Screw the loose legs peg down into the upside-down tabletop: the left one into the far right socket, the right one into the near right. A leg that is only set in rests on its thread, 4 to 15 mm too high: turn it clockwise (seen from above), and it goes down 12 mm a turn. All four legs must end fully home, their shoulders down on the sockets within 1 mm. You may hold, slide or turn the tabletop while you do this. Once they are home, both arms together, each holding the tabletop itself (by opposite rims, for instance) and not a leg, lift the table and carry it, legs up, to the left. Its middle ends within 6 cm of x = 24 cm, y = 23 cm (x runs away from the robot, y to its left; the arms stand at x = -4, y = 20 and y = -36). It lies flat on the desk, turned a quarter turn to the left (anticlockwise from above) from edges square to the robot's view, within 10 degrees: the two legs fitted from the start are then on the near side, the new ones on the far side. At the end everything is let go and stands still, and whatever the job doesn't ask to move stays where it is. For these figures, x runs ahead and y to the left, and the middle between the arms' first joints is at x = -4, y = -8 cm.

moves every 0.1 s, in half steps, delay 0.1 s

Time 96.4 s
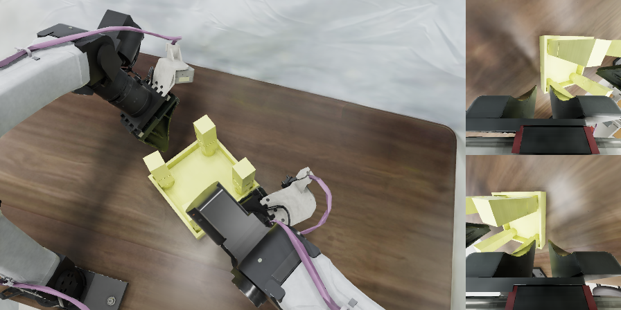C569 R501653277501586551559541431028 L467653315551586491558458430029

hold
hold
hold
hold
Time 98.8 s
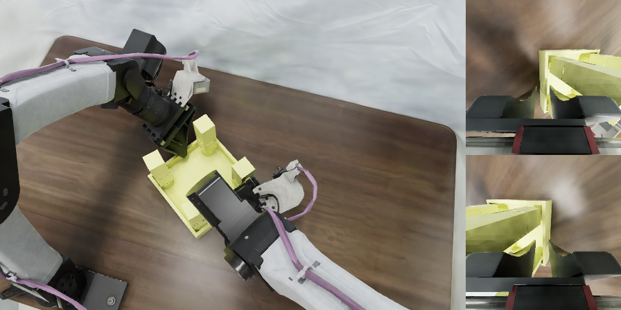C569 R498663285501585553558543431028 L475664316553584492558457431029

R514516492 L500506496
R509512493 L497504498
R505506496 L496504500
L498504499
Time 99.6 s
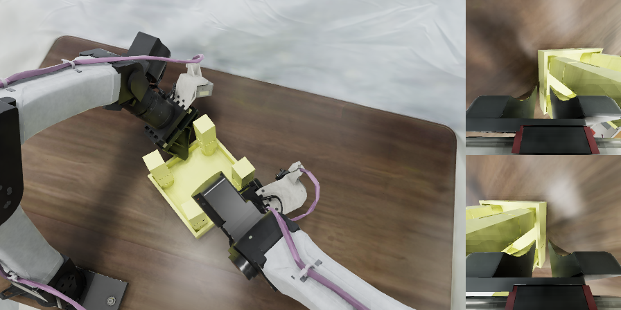C569 R500665284501586551559541430028 L475665315552585491558458431029

R500500500500500500472 L498500499498500499472
R499498502500500500472 L498500499498500499472
R501500498500500500488 L499500502500500500488
R501500498500500500489 L497502501500500500489
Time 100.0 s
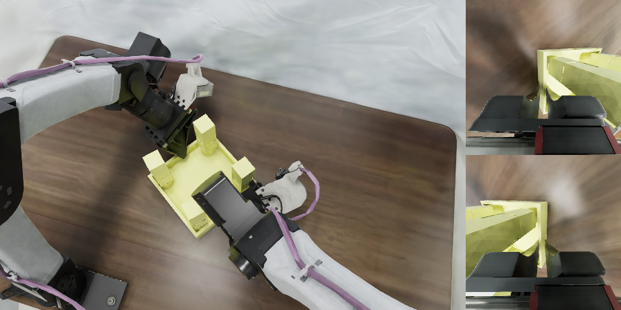C569 R500665285501586552559541431012 L475665315552585491558457431013

R501500498500500500489 L497500501500500500489
R501478498 L497478501
R501456498 L497456501
R495430504502498501490 L494432506503498499490
R492410516506498501490 L494412518508496495490
R475416538512492500490 L471412534515488495490
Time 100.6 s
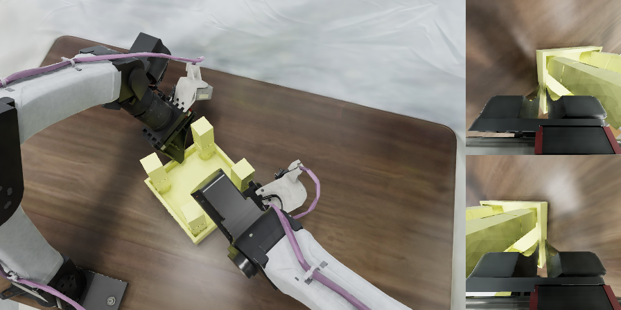C569 R499661282499588547560538429012 L474662311549586485559454433013

R456428555516484500490 L444422543519480492490
R449444558515482502490 L433438546517478494490
R442460558511480502490 L425456544515478495490
R437468555508478502490 L419468538512476496490
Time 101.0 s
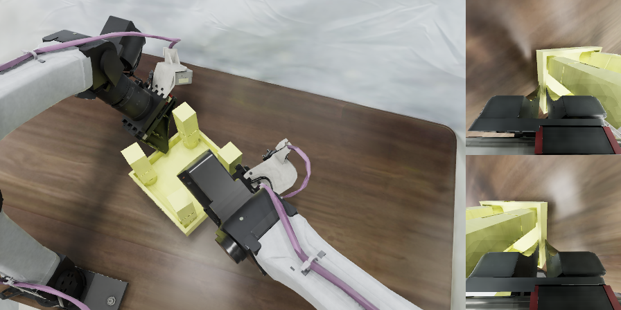C569 R494654287496587548566539436012 L466655314551586491565455438013

R432472555508476502490 L411472536512474496490
R431474554508474502490 L410474530512474496490
R428474555506472501490 L409476527511474497490
R429474553506474501490 L409476527511474497490
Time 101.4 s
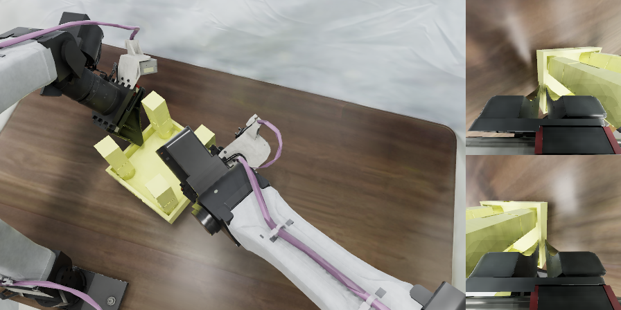C569 R483654295489587548574539445012 L452654318551586498573455448013

R428472555506474501490 L410476526511474497490
R426472554508472502490 L411476524513474498490
R427474552508474502490 L413476525513474498490
R424474553508474502490 L411476524512476500490
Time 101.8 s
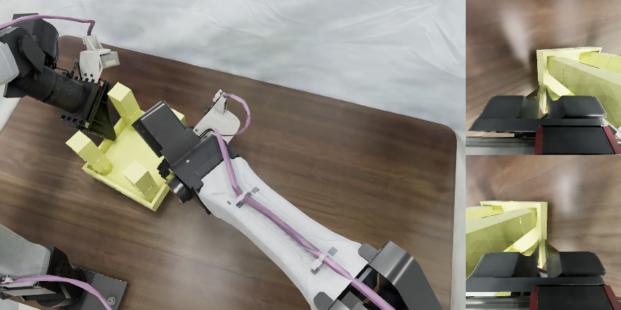C569 R472654303482587546581539457012 L438654321551586506580455460013

R422474553507474504490 L410478526512474500490
R424474553507476504490 L415478529513478501490
R435492547507480504490 L429496530513482501490
R446508540506486506490 L443510529513488501490
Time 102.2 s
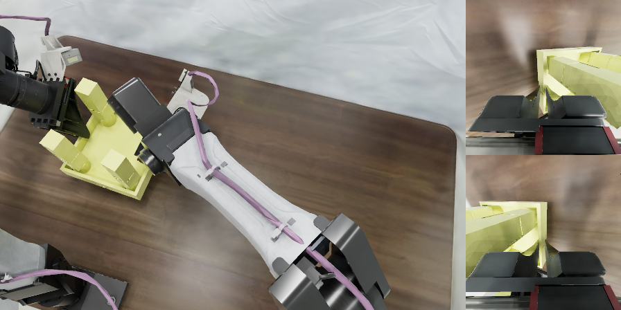C569 R461654309476587542587539469012 L425654322549586514585456472013

R460510532506490506490 L461514523510492499490
R473514521506494506490 L476518516510496499490
R483514513504496505490 L486518512510498499490
R488514509 L489520510508500498490
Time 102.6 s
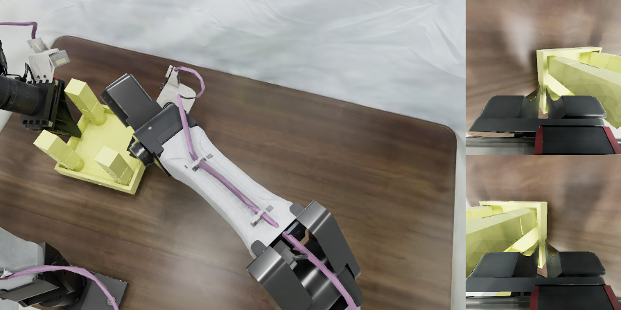C569 R457659313473587542588540474012 L419659324548586518587457476013

R490512506 L493518508505500499490
R490510506 L495514509505500499490
R490506506 L493510508505500499490
R490506506 L493510508505500499490
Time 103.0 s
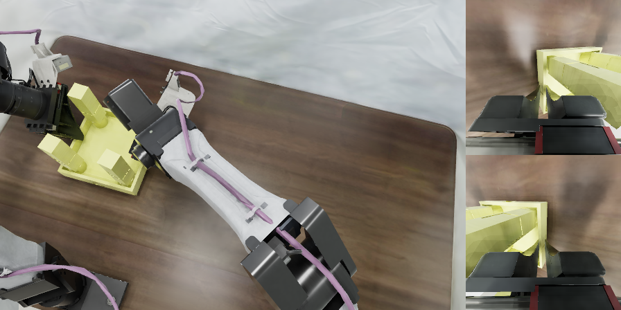C569 R456662313473587542588539475012 L419662324548586518587457476012

R490504506 L493508508505500499490
R490504506 L493508508505500499490
R490504506 L493508508505500499490
R491500504 L494504506505500499490
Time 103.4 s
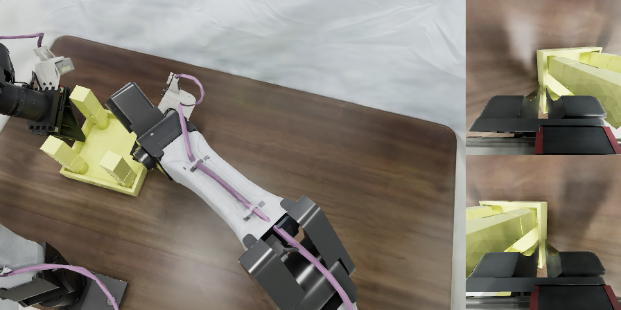C569 R456665314473587542588539475012 L419664325548586518587457476012

R491498504 L494502506505500499490
R492498502 L495502504
R492496502 L495502504
R492496502 L493502503
R492496502 L493502503
R492496502 L496502502
